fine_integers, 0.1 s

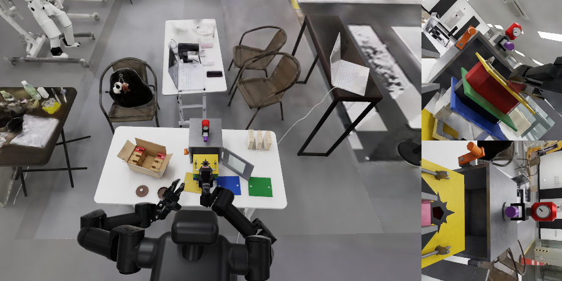R 482 -8 205, 93 8 -37, 8 -100 0, 30. L 418 136 127, 91 -42 0, -30 -64 -71, 31. Camera -106 -48 1380, 56 2 -83, 6 -100 2
48161,-824,20453,-25614,-1034,-17339,2977,41805,13617,12738,-16921,11792,-20318,3092

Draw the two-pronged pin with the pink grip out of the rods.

46768,-880,20454,-25618,-1027,-17328,1834,41807,13605,12741,-16925,11792,-20320,2998
